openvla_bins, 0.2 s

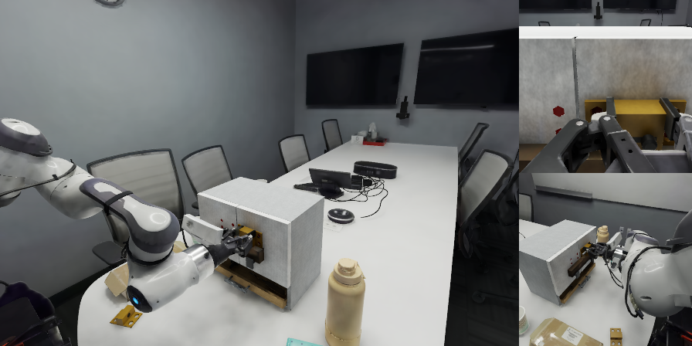R -39 181 778, 62 -25 74, 78 18 -60, 46. Camera 664, -3 -95 -30

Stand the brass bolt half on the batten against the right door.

128 127 127 129 129 127 203
